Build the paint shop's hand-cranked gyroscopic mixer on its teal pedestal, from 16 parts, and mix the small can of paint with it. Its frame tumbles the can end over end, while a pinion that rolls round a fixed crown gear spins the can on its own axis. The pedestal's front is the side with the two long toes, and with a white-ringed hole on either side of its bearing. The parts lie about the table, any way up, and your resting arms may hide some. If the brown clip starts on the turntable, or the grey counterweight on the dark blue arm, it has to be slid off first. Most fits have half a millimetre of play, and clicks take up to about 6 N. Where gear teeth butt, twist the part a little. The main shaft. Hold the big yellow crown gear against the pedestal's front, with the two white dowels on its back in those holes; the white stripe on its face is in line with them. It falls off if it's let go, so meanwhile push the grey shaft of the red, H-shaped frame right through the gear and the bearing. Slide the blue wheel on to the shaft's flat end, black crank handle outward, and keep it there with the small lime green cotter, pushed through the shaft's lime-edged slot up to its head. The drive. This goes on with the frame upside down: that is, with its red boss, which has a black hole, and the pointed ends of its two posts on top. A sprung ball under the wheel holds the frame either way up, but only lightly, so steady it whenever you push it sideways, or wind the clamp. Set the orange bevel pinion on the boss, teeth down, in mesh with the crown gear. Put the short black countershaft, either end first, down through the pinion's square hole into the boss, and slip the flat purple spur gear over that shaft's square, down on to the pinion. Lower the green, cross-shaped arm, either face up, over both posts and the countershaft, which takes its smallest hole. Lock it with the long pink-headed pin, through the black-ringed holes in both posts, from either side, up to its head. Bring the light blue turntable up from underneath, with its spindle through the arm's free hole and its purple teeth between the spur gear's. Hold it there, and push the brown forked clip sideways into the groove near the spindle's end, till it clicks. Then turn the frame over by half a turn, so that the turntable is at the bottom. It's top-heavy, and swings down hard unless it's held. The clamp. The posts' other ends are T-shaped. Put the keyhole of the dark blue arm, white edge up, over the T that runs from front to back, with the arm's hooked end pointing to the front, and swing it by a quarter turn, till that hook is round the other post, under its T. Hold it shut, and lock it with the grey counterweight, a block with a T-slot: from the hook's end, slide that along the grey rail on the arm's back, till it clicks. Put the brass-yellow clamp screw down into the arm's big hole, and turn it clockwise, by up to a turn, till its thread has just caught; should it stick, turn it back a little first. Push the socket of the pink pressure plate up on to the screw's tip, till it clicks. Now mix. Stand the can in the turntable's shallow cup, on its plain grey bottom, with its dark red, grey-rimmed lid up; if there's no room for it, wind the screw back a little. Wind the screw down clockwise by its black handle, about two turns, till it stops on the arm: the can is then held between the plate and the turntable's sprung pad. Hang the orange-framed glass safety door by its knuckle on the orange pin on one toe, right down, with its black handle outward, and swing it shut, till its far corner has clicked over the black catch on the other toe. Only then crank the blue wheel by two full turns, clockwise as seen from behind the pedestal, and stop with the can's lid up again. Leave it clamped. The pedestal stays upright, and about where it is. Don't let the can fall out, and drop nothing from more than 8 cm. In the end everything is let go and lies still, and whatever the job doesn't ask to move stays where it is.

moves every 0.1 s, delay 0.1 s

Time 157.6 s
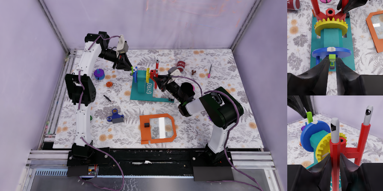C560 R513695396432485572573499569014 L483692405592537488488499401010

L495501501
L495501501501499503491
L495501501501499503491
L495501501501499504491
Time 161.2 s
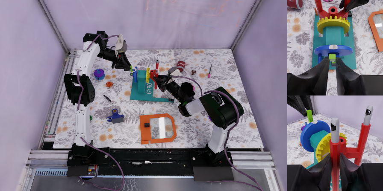C560 R513695396432485572573499569014 L481691406591540490490500401010

L500502500
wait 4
L500500500
L501500500500500499491
L501500499
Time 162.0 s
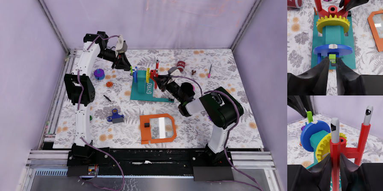C560 R513695396432485572573499569014 L481692405591540490490498401010

hold
L502497499501501499491
L502494500
L502494500
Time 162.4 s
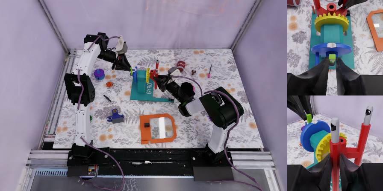C560 R513695396432485572573499569014 L481694405591540489489497401010

L502494501
L502494501
L502494501
L502495500
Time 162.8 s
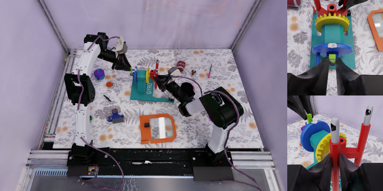C560 R513695396432485572573499569014 L481693405591540490489499401010

L502497499
L501499498
L501499499
hold
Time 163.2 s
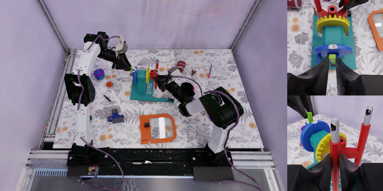C560 R513695396432485572573499569014 L481692405591540490489500401010

hold
hold
hold
L500501500
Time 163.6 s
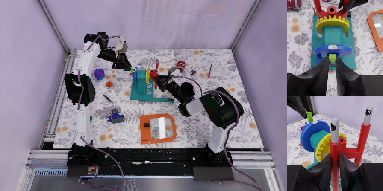C560 R513695396432485572573499569014 L482692405591539489489499401010

L500502500
L500503499
L500504499
L500506499
L500505499
L500504499
L500502499
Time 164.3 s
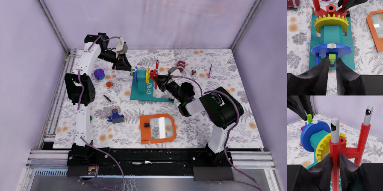C560 R513695396432485572573499569014 L482694405591539489489498401010

L500502499
L500501499
L500501499
L500500499
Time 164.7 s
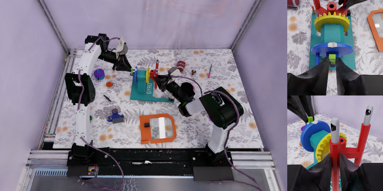C560 R513695396432485572573499569014 L482695405591539489489498401010

L500500498
L500500498
L500499498
L500497498
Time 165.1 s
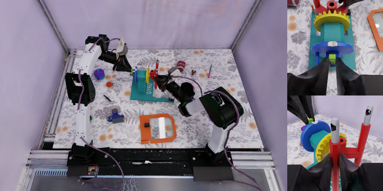C560 R513695396432485572573499569014 L482696405591539489489497401010

L500497498
L500497498
L500497498
L500496498
L500494498
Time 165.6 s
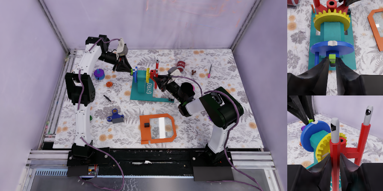C560 R513695396432485572573499569014 L482698405591539488489497401010

L500493498
L500492498
L500493498
L500493499
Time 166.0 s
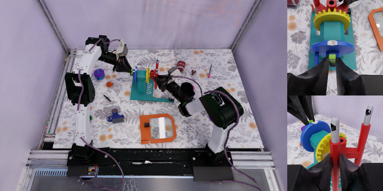C560 R513695396432485572573499569014 L482697405592539489489498401010

L500494499
L500496499
hold
hold
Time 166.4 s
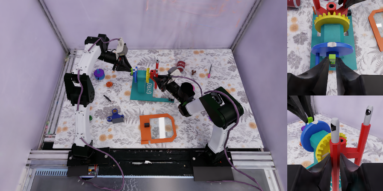C560 R513695396432485572573499569014 L482695405592539490489500401010

L500503501
L500504501
L500504501
L500504501
L500504501
L500503501
L500504501
L500504501
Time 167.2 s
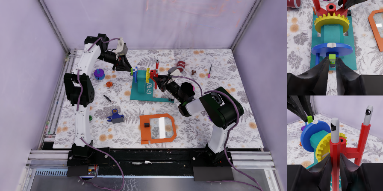C560 R513695396432485572573499569014 L482694405592539490489500401010

L500505501
L500505501
L501506501498501502491
L501507501498502503491
L501508500498503503491
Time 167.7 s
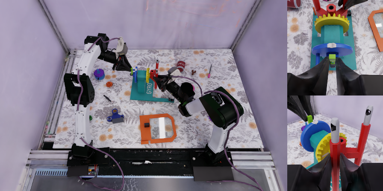C560 R513695396432485572573499569014 L482694405591540489489499401010

L501507497498503502491
L499506496
L498505496500501501491
L497504497500499501491
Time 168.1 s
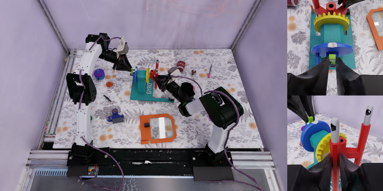C560 R513695396432485572573499569014 L482695405591540487487498401010

L496504498500497501491
L495502499500496500491
L495495499501495500491
L495492500502495501491
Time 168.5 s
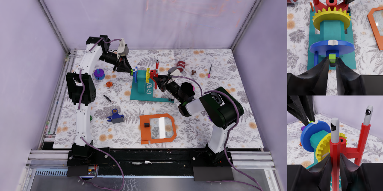C560 R513695396432485572573499569014 L482698405591540488489496401010

L495492501502496501491
L496492501502497501491
L497491501
L497491499502501501491
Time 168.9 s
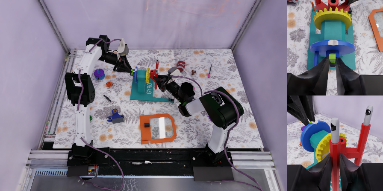C560 R513695396432485572573499569014 L482698405591540490491495401010

L498491497503502500491
L498491498503502500491
L498496498
L498498499
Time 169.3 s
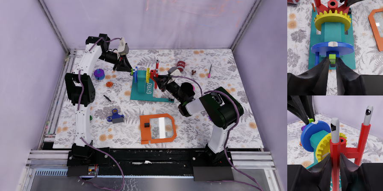C560 R513695396432485572573499569014 L482696405591541490490497401010

L497499499
L498500499
L498501499
L498501500
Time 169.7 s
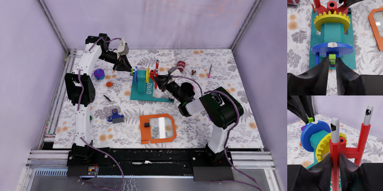C560 R513695396432485572573499569014 L482696405591541489489498401010

L498501500
L498501500
L498501500
hold
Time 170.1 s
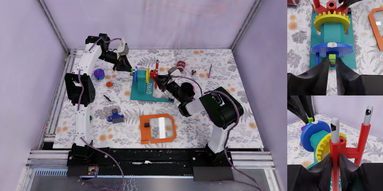C560 R513695396432485572573499569014 L482696405591541489489499401010

hold
L499501499499500499491
L499501500500500497491
L499502500500499496491
L499503500499499495491
L499505500500499496491
L500504499
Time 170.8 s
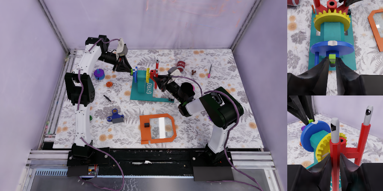C560 R513695396432485572573499569014 L482697405592537489489497401010

L499506499502500500491
L499505499502500502491
L497506500502500504491
L497507500502500504491
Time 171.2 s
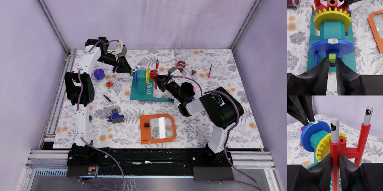C560 R513695396432485572573499569014 L482699405593535489490496401010

L497507500502500504491
L497507500502500504491
L497508500502500504491
L497507500502500504491
L497507500502500504491
L497507500501500505491
L497507500501500505491
L497507500501500505491
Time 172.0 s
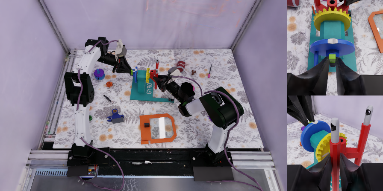C560 R513695396432485572573499569014 L482699405593535489490497401010

L498506500500500504491
L498506500500500504491
L497506500500500504491
L497506500500500503491
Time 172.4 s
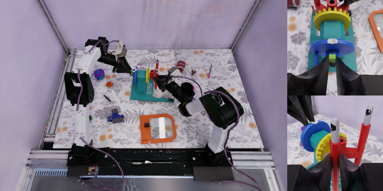C560 R513695396432485572573499569014 L482699405593536489489498401010

L497505500499499503491
L497506500
L498505500
L497505500
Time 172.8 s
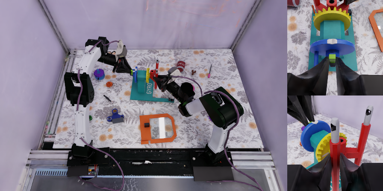C560 R513695396432485572573499569014 L482699405593536489489499401010

L497505500
L497505500
L497505500
L499502500499500501491
L500500500500500500491
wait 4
L500500500500500500514
L500500500499500500514
L500500500500500500513
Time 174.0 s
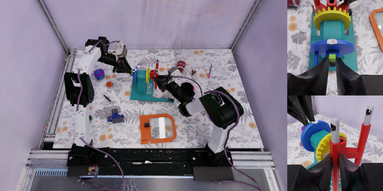C560 R513696396432485572573499569014 L480702405590542490490498401022

L505490500500500494500
L508486501500501491500
L509486501500501491500
L508485501501501491500
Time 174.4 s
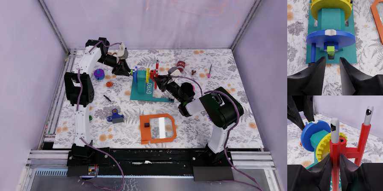C560 R513696396432485572573499569014 L479703405589545490490497401023

L508479502501501491500
L507473502502500492500
L505467502502500493500
L504466499500500495500
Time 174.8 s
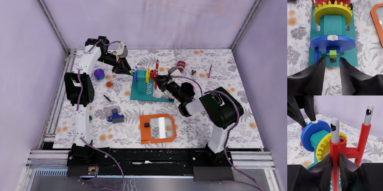C560 R513696396432485572573499569014 L480699406591541490490499401023

L503471498499500496500
L503482496498500496500
L502494494495500497500
L502499495495500497500
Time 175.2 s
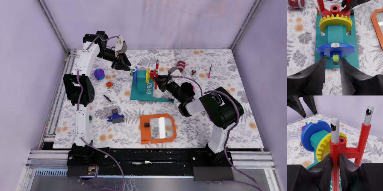C560 R513696396432485572573499569014 L481692406591540491489503401023

L502499496496500497500
L502498498497500497500
L502498498497500497500
L501499499
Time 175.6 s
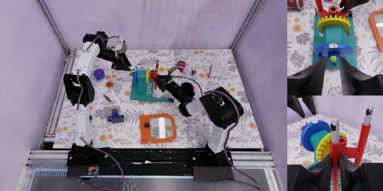C560 R513696396432485572573499569014 L481692405592539490489500401023

hold
L500498501
L500497501
L499497501
